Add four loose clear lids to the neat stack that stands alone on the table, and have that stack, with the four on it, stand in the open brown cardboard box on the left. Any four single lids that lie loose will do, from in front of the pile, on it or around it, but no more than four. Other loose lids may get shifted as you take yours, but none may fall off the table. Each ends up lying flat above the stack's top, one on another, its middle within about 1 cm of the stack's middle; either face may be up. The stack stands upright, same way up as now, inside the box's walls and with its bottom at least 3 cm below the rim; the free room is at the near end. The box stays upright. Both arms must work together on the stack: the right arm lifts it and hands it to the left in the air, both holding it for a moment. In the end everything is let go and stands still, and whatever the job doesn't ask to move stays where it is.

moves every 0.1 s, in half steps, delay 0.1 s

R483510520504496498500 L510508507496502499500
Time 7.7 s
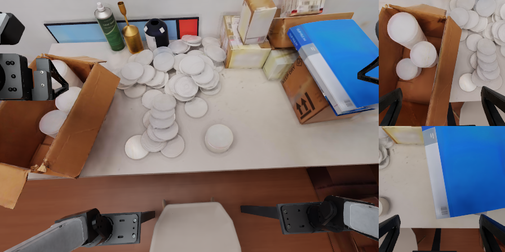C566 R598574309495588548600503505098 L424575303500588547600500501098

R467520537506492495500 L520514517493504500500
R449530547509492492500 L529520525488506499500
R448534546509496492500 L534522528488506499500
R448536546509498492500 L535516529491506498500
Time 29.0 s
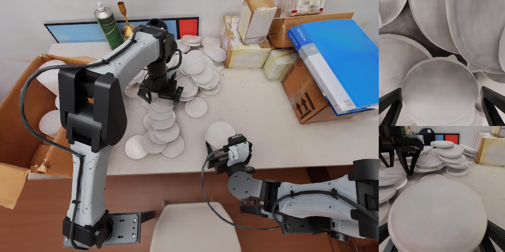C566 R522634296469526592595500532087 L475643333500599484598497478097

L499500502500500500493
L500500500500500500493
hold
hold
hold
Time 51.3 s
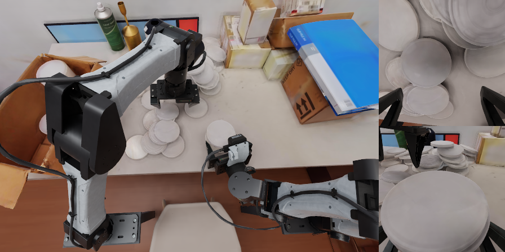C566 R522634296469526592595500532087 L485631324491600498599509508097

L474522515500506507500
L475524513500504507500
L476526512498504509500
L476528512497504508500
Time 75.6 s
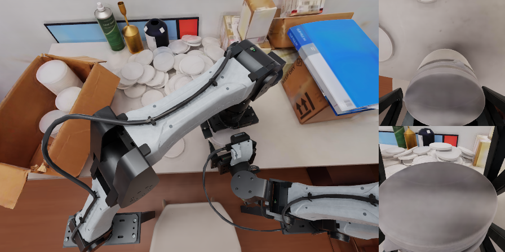C566 R524630295471528591595497532087 L523620297500600497595501530097

R485468504503500510490
R488472503503500510490
R488476503502500507490
R489476504502500507490
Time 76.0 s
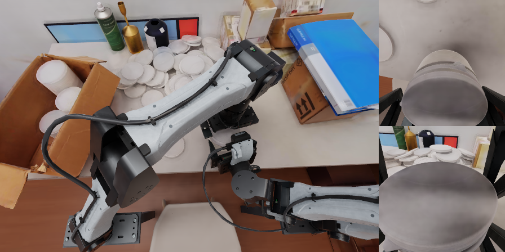C566 R524629295470528591595497532087 L523620297500600497595501530097

R489476504502500507490
R490480503502500507490
R494490501
R497496500
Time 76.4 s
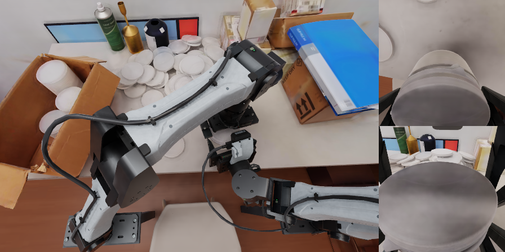C566 R522626296470526592595500532087 L523620297500600497595501530097

hold
hold
hold
hold
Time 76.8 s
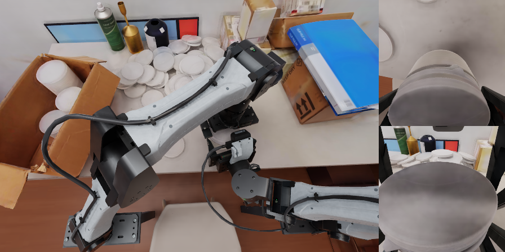C566 R522626296469526592595500532087 L523620297500600497595501530097

hold
L500498500500500500491
L500498500500500500491
hold
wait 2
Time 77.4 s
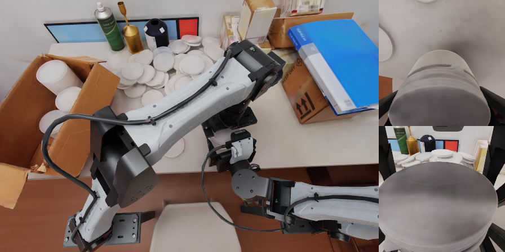C566 R522626296470526592595500532087 L523620297500600497595501530089

hold
L500498500501500498487
L500498500501500498487
L500498500500500500489
L500498500500500500489
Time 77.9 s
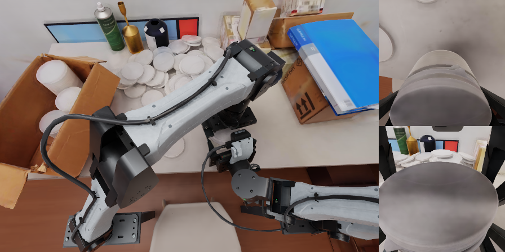C566 R522625296470526592595500531087 L523620297500600497595501530088

L503498500500500500489
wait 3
L503498502
hold
L503498502
hold
R501504498
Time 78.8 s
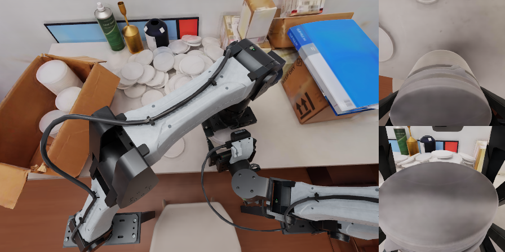C566 R522625296470525592595500531087 L522619297500600497595501530087

R501504498
R503506500
R503506500
R501506498
R501506498
R501506498
R503506500
R503506500
R501506498
R501506498
R501506498
R501506498
R501506498
R503506500
R503506500
R501506498
R501506498
hold
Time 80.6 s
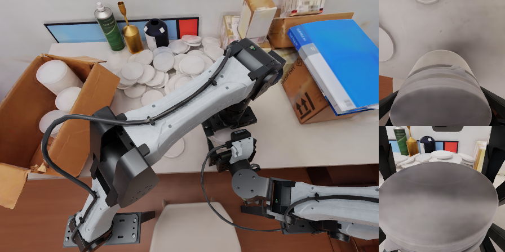C566 R522625296470525592595500531087 L523619297500600497595501530087

hold
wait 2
R500502500500500500514
R500502500500500500512
R500500500498500499508
